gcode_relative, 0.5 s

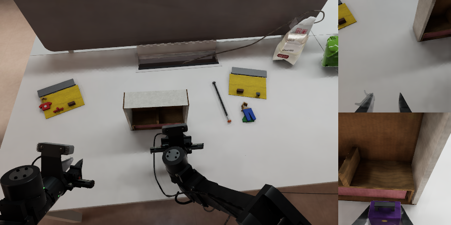R 487 -37 61, 94 1 -34, 1 -100 0, 27. L 363 247 171, 77 -17 -62, -21 -98 0, 25. Camera 164 0 748, 51 -3 -86, -6 -100 0

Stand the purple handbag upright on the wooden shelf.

T1 G91 G1 X33.5 Y0.8 Z-3.9 A0.1 B1.8 C-0.6 S16.3
T2 G91 G1 X0.0 Y0.0 Z0.0 A0.0 B0.0 C0.0 S25.6
